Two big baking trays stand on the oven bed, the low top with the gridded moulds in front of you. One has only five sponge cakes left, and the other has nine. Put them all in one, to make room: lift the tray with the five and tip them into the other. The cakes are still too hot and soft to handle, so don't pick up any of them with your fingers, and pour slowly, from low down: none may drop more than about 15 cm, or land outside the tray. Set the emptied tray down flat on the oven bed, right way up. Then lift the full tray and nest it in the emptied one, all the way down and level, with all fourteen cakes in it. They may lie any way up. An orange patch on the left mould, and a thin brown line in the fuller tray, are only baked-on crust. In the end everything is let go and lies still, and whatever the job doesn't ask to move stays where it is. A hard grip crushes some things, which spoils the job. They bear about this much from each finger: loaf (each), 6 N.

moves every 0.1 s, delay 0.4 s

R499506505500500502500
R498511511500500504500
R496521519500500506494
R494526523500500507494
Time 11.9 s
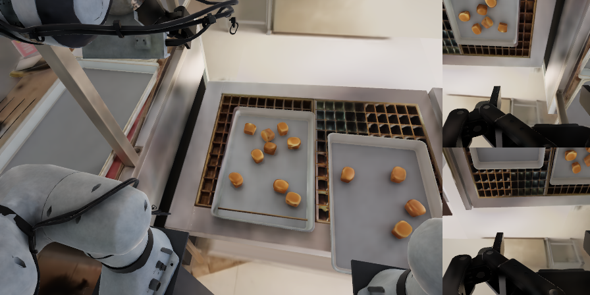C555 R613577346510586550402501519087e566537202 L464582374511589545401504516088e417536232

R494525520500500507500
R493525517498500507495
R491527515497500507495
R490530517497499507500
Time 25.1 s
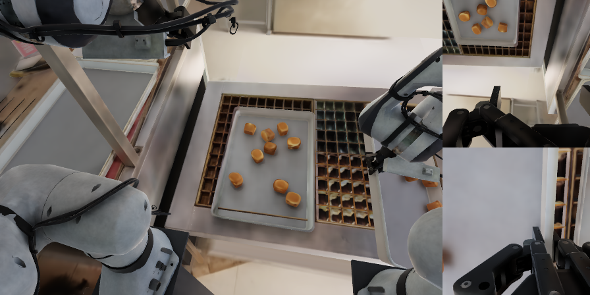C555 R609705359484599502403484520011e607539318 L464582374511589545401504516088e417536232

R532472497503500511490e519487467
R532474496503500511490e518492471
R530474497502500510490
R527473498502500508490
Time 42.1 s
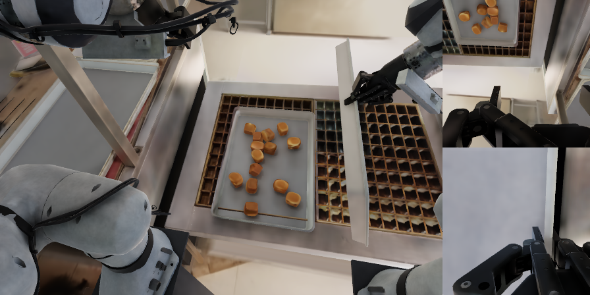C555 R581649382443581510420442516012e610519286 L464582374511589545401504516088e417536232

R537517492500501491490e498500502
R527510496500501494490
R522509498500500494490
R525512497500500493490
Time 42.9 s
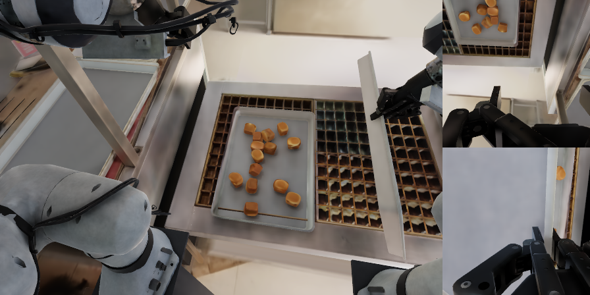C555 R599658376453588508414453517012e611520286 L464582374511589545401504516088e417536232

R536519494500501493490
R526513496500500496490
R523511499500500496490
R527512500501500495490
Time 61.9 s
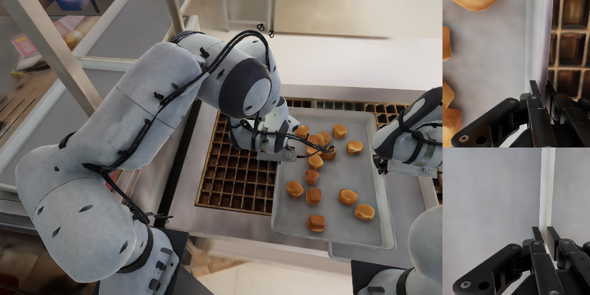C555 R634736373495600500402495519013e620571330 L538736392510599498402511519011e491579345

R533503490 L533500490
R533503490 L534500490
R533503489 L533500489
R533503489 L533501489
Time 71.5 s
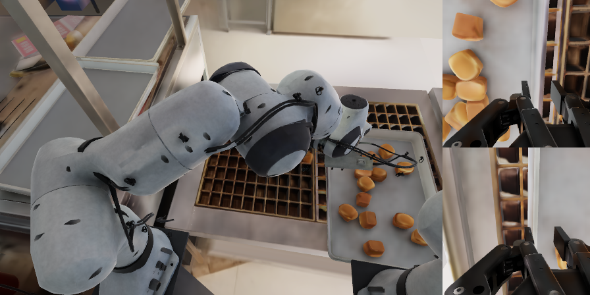C555 R681724355495600501402495519030e644565307 L586724376511599498403511519030e505586325

hold
hold
hold
hold
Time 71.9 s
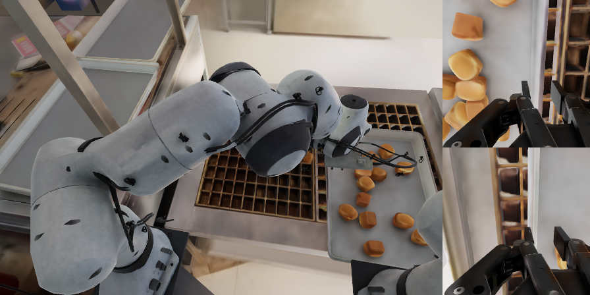C555 R681724355495600501402495519030e644565307 L586724376511599498403511519030e505586325

hold
hold
hold
hold
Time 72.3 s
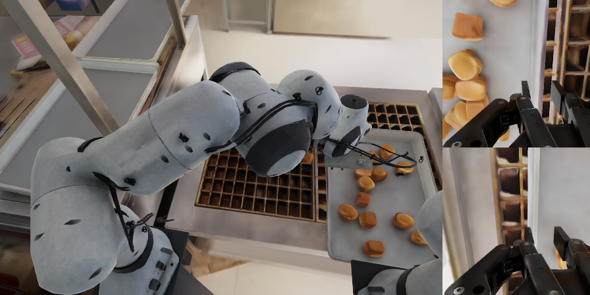C555 R681724355495600501402495519030e644565307 L586724376511599498403511519030e505586325

hold
hold
hold
hold
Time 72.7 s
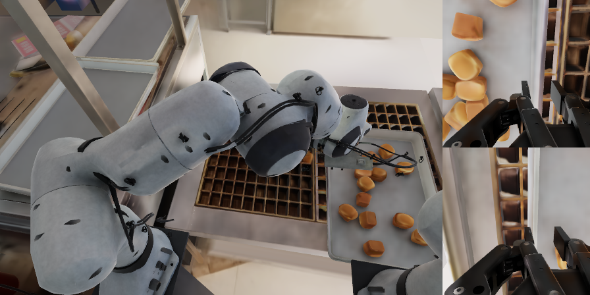C555 R681724355495600501402495519030e644565307 L586724376511599498403511519030e505586325

done
